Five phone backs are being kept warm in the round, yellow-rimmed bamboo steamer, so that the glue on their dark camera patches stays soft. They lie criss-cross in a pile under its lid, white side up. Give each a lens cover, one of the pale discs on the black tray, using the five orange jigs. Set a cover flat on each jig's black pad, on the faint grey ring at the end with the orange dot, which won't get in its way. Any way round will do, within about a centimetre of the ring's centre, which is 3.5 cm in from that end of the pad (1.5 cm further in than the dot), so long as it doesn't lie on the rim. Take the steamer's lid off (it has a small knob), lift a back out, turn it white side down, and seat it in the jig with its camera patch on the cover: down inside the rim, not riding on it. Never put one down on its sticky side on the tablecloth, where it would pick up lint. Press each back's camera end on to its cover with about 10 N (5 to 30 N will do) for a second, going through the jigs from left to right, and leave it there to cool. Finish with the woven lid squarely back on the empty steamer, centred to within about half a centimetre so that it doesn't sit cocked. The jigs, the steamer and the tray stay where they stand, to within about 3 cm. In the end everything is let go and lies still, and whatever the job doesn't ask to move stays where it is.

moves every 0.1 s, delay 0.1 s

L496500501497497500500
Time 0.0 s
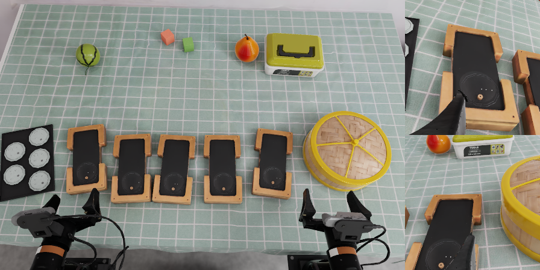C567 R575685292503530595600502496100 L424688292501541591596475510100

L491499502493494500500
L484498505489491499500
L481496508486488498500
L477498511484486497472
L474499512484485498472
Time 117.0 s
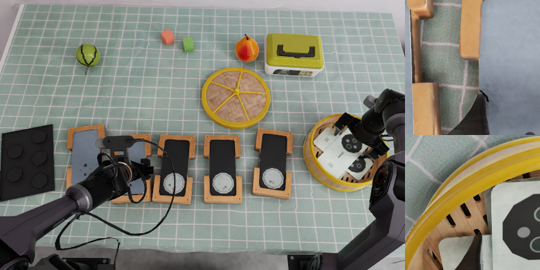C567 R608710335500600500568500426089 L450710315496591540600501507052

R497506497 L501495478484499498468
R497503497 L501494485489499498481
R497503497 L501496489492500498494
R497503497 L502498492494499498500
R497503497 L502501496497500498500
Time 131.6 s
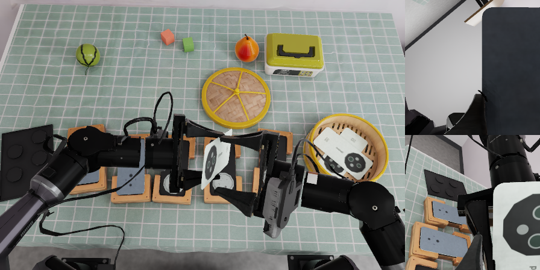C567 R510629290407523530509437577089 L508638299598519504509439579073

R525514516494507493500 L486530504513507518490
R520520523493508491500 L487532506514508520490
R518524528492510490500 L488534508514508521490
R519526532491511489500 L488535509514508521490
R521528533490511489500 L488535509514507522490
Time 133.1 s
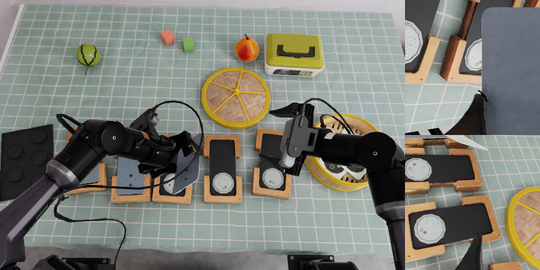C567 R539658319439567542525466591089 L492674309556581514577442528073

R536526519491512490500 L487535513514506522490
R538525518491512490500 L487535512514506522490
R538524517491512490500 L487535512515506521490
R540523516491512490500 L487534512515506521490
R540523514491512490500 L487534513515506521490
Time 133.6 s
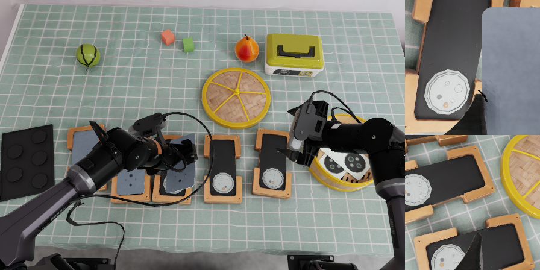C567 R552668325454580539535476591089 L486686313534590527592462512073

R541523512491511490500 L487532513515506521490
R541523510491511490500 L488531513514506520490
R542522509492511490500 L489529513514506519490
R542522507492512490500 L490528512514507518490
R543521506492512490500 L492526510512506516490
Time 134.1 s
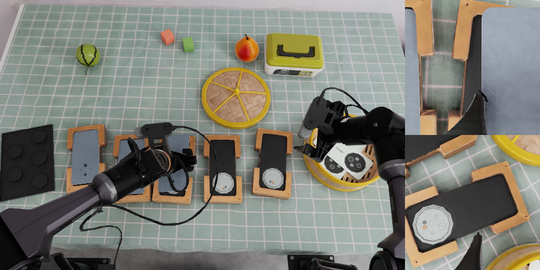C567 R567677328469589533546484587089 L480698318512590542599487501073

R544520506492512490500 L494525508511506515490
R545520505492511490500 L498524505507504510490
R545519504492511490500 L501524502505504506490
R545519502492511490500 L503520499502503503490
R545518500492511490500 L504517498501503502490
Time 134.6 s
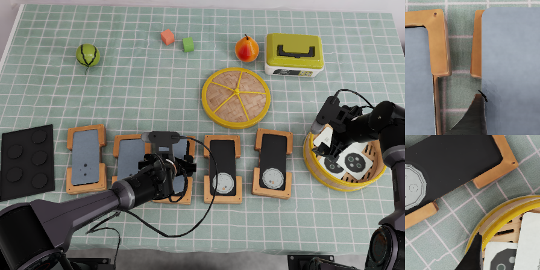C567 R582686329484596524557489582089 L479706320502586550600499497073

R545517499492511490500 L504514497
R542516498493510490500 L504512497
R533511498495507492500 L503510497
R529508498496506493500 L502507498
R526506499497505494500 L502505498
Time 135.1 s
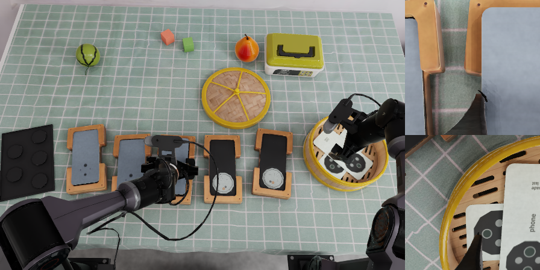C567 R595693328495599515565492575089 L480709320503586551600499496073

R523506499497505495500 L501504498
R521505498498504495500 L501505498
R517503499498503496500 L501504499
R515502499499502496500 L501504499
R515502499499502496500 L500502499
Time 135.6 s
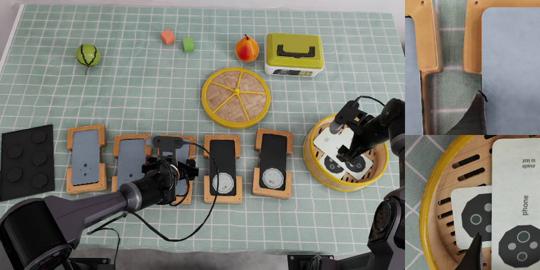C567 R601695327499599511568493573089 L480710319502586551600500495073

R515502499499502496500
R515503499499503496500
R514502500499502496500
R511501500500502496500
R509499501500501497500
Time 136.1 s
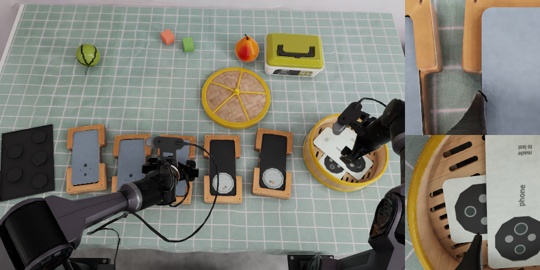C567 R604697326502600508570493571089 L480710319502586551600501494073

R508498501
R507498502
R507499501
R506499501
R505499500
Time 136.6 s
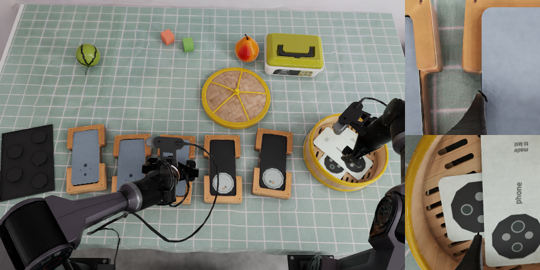C567 R605696326503600508570492571089 L480710319502586551600501494073

R503499501
R502499501
hold
hold
hold
hold
L501500500
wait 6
R503507498498500501500 L500500501500499500514
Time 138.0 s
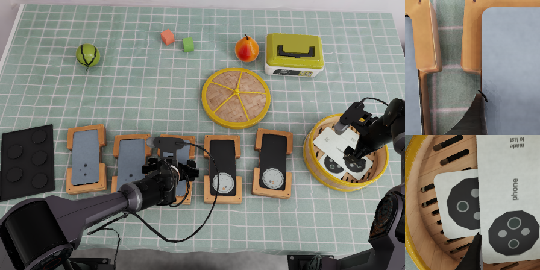C567 R605696326504600508570491571089 L480710319502586551600501494073

R507514495495500502500 L500500501500500500513
R508524494493500503500 L501500501500500500509
R507531493493499503500
R504530495495499502500 L501493499
R501527496497499501500 L500487497498500500500
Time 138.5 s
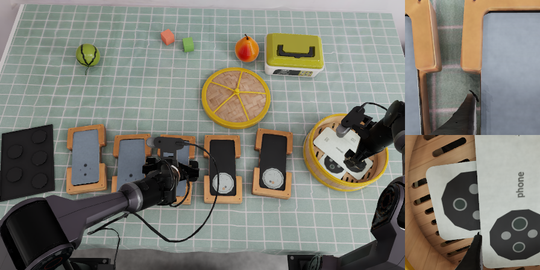C567 R609704325501600502572498570089 L480711319503586551600500494085

R499521496 L499489489492500500460
R498517496 L497491481486499501460
R498514496 L495495475482499501460
R498513496 L494496474481499502468
R498510496 L494496481486499501481
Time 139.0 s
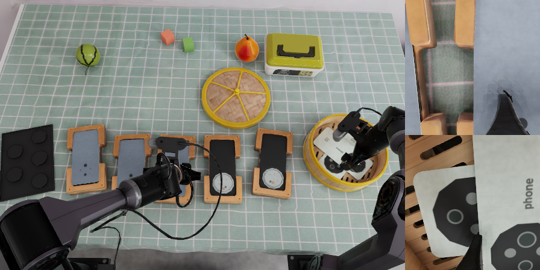C567 R609710325501600502572498570089 L481709312501594535600501494027

R498507495 L495498485489499501494
R498505495 L496500488491499500500
R498505495 L497503492494499500500
R498505495 L497505495497499500500
R498505495 L497506498
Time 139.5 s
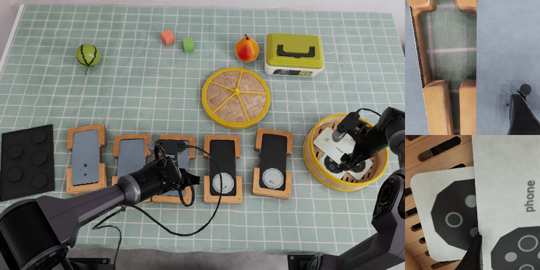C567 R609710325501600502572498570089 L480709308501597525600501494021

R498505495 L495509498
R498505495 L495511498
R498504496 L495512498
R498504496 L495511499
R498504496498499501473 L495509499
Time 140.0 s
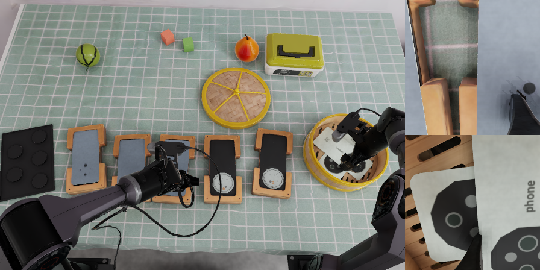C567 R609711325501600502572497570089 L480711307500597524600501495021

R498504496498499501473 L495509499
R499504498499499500484 L495509499
R500504499 L495509499
R500504500 L495509499
R500504500 L495509499
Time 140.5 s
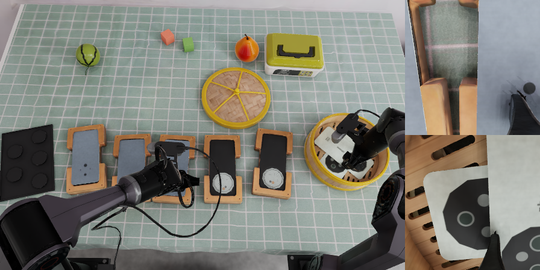C567 R608711324501600501571499570064 L480711307501597524600501495021

R500503499 L495509499
R500503500 L495509499
R500504500 L495509499
R500504500 L495509499
R500503500 L495509499
R500503500 L495509499
R500504500 L495509499
R500504500 L495509499
R500504499 L495509499
R500504500 L495509499
R500503500 L495509499
R500503500 L495509499
R500504499 L495509499
R500504500 L495509499
R500503500 L495509499
R500499500 L495509499
R501495501 L495509499
R502491500500499500527 L495509499
R503487500500498500527 L495509499
R503488501500499500516 L495509499
R502489501 L495509499
R501491501 L495509499
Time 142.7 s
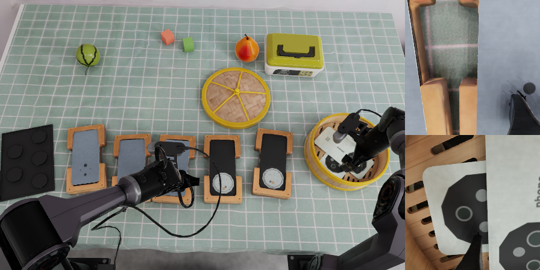C567 R609710324500600500570500571090 L480711307501597524600501495021

R500492501 L495509499
R500492502 L495509499
R500492502 L495509499
R500493501 L495509499
R500495501 L495509499
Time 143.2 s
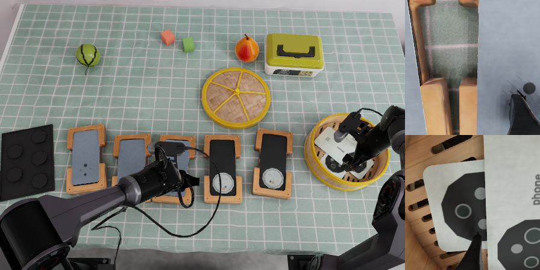C567 R609708324500600500570499571090 L480711307501597524600501495021

R500498500 L495509499
L495509499
L495509499
L495509499
R500503500 L495509499
R500506499 L495509499
R500507499 L495509499
R500509499 L495509499
R500511499 L495509499
R500512499 L495509499
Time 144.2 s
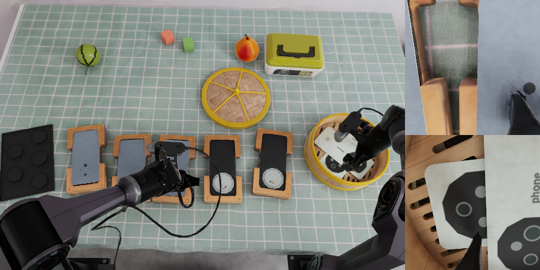C567 R609708324501600501570499571090 L480711307501597524600500495021

R500514499 L495509499
R500513499 L495509499
R500510499 L495509499
R500508499 L495509499
R499507498 L495509499
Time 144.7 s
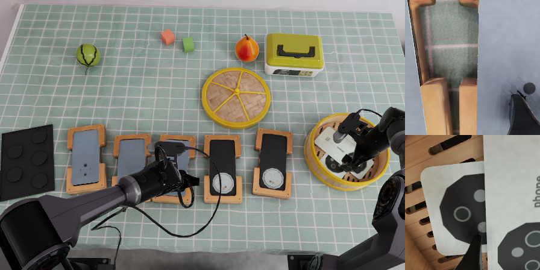C567 R609710324501600501570499571090 L480711307501597524600500495021

R499507498 L495509499
R500507499 L495509499
R500506499499499500472 L495509499
R500504499499500500472 L495509499
R500502499500500500484 L495509499
R500501500500500500490 L495509499
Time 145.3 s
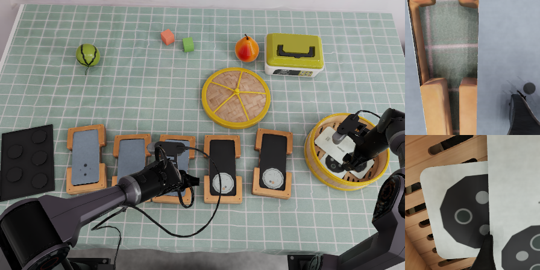C567 R609711324501600500570499571073 L480711307501597524600500495021

R500501500500500500490 L495509499
R500501500500500500490 L495509499
L495509499
L495509499
L495509499
L495509499
L495509499
L495509499
L495509499
L495509499
L495509499
L495509499
R500493500501500499490 L495501499
R500485500503500499490 L495493499
R500473500505500498490 L496481499498500499500
R500461501507500497490 L496468499497498496500
R497454503509501497490 L498460499496495488500
R493453503509502499490 L499458499495493482500
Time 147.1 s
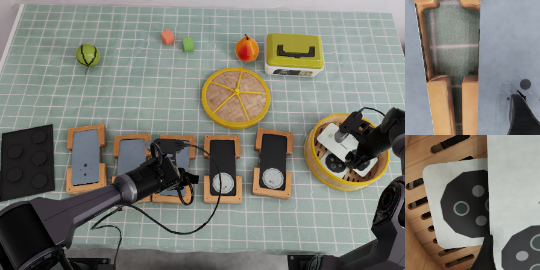C567 R609704324504600507570493571073 L480704307504597522600497497021

R480461508509505503490 L500460499495492479500
R468471513509508508490 L502461499494492477500
R458478516508511512490 L503460499494492477540
R455480516508512514490 L503460499494492477540
R454480514507512514490 L503459499495492476540
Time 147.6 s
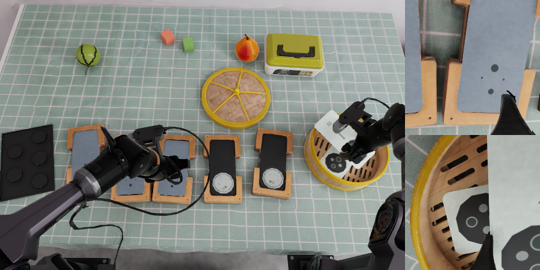C567 R599695328498599516578492563073 L480690307530594516594468511054

R454480513507512515490 L504459499495492476540
R454480511506512515490 L504459498495492476527
R453480509505511516490 L504458498495492476511
R453480508504511516490 L504457499496492476500
R453479507504511517490 L504457499496492476500
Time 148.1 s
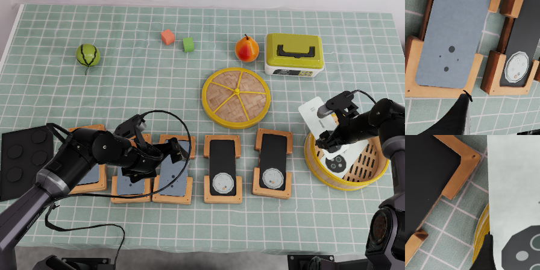C567 R584691332485596523586502550073 L482677307554583514579445525093

R453478505503511517490 L504457499496492476500
R453477505503510517490 L504457498496493476500
R454476504502510517490 L503457498496493475500
R454476503502510518490 L503458497496493475500
R454475501501510518490 L503458497495492476500
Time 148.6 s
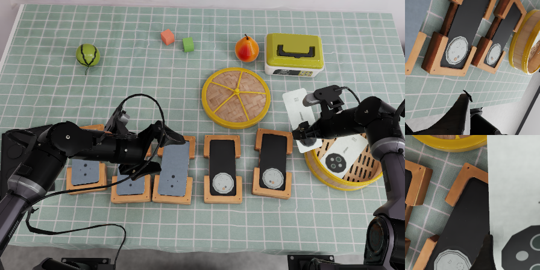C567 R567686334469591528591519537073 L483661309575563518554425539094

R454474500500509518490 L503459496495492476500
R454473498499509518490 L503459496495492476500
R455472497499508519490 L502458497495492475500
R455471496498508519490 L502459497495492476500
R455471495498508519490 L502460497495493477500
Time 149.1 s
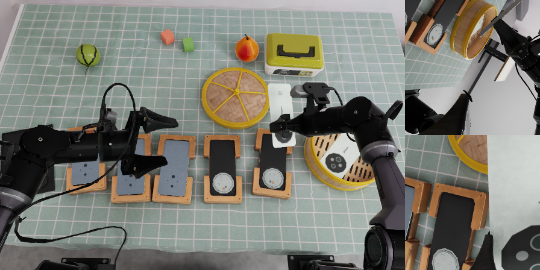C567 R549679334452582531588543522073 L485644309589537526520416551094

R456470493497507519490 L501466497496494480500
R457469491496507519490 L500472497497495483500
R458468489495506520490 L500481497498497489500
R458467488495506520490 L499488497500498494500
R459467487494506520490 L499493497500499497500
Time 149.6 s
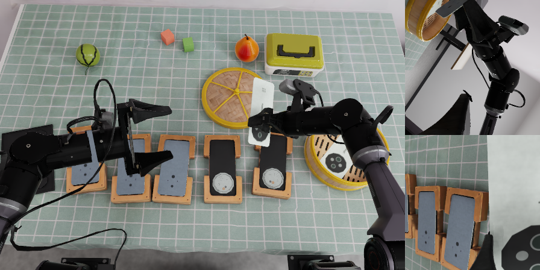C567 R533671331438572531577563509073 L486636309593521530501417556094

R459466486493505520490 L499495497
R460465484492505520490 L499496498
R461464483492504520490 L498496498
R463463481491504520490 L499496498
R464463480490503520490 L499497499
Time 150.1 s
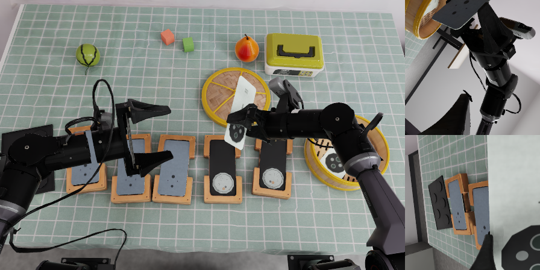C567 R519662326424559529560580494073 L485635309593520531500417556094

R465462478489502520490
R466461477489502520490
R468461476488501520490
R469460475487501520490
R471459474486500520490
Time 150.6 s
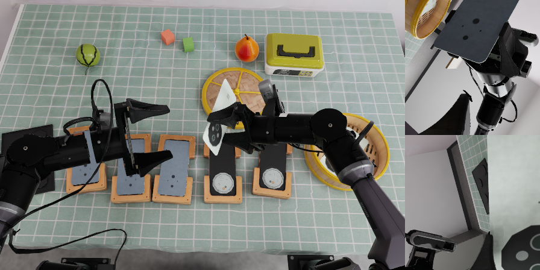C567 R506652319413544524539589476073 L485634309593520531499417555094

R472458472486500520490
R474458471486499519490
R477460473486498518490
R483467478490498514490
R487470480491498512490
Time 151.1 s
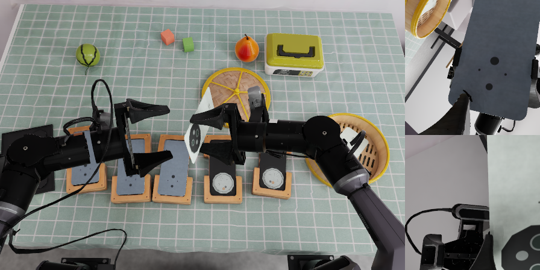C567 R497641311406529517519588457073 L485634309593519531499417556094

R489472481493498511490
R491473482493498511490
R492475484495498510490
R494477486496498508490
R495479487497498507490
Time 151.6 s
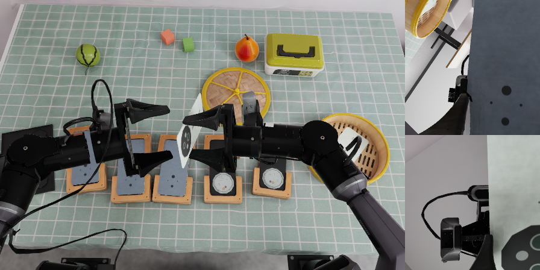C567 R493636308404522515511585448073 L485634309593519531499417555094

R495479487497497507490
R495479487497497507490
R495479487498497507490
R496479487498497507490
R497481488500498506490
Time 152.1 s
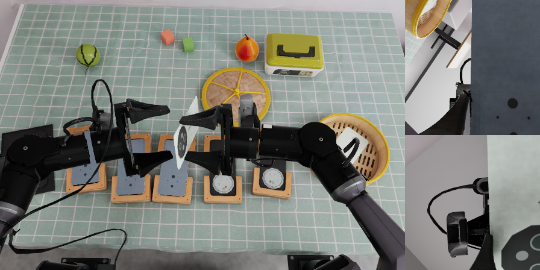C567 R492634306403518514507582444073 L485634309593519531499417555094

R498483490500498505490
R499485491501498504490
R499486492501498504490
R500486492502498504490
R499486492502498504490
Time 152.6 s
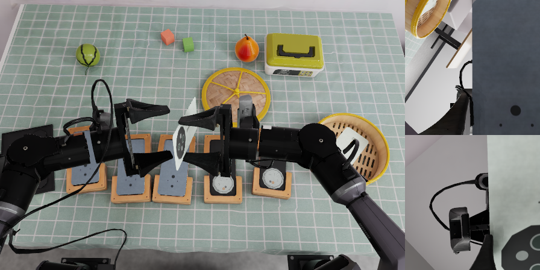C567 R492633305402517514506582443073 L485634309593519531499417555094

R499488493502498503490
R499492495
R500494496
R500496497
R500496498
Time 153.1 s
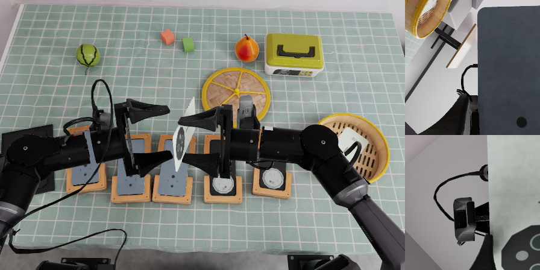C567 R492631304402514513505583444073 L485634309593519531499417555094

R500498500
hold
hold
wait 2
L506501503500500498500
L511502505500500497500
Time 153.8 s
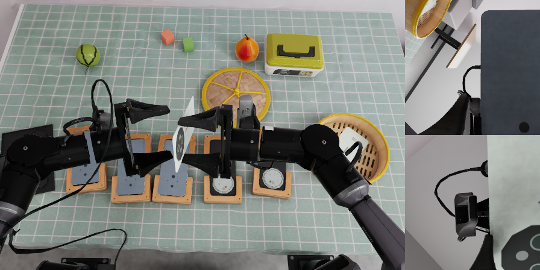C567 R491630304402514512505583445073 L485634309593519531499417555094

L510502506500500497500
L511505508
L511506509498499498500
L510507508
L509506508
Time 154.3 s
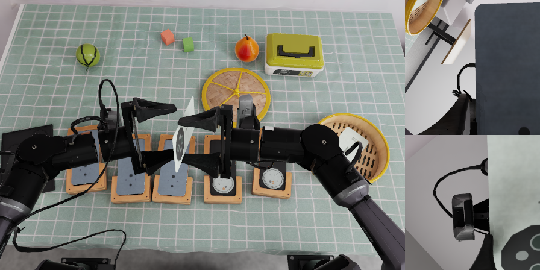C567 R491630304402514512505583445073 L489633310594515530496416554094

L509507508
L507506507
L507506507
L508505507
L507504506
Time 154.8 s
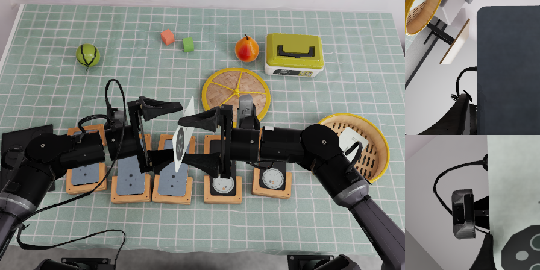C567 R491630304402514512505583445073 L492635310594515530496416555094

L505503506
L503502505
L503502505
L503502505
L502502505
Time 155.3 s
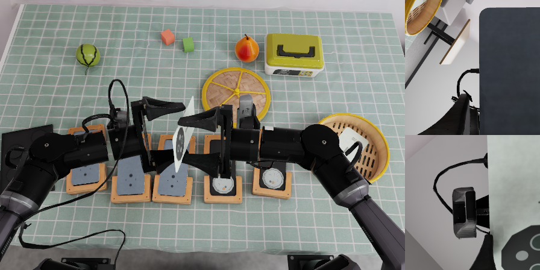C567 R491630304402514512505583445073 L493635311594515530496417555094

L501501504
L501500502500500500468
L501500501500500500468
L500500500500500500482
L500500500500500499490
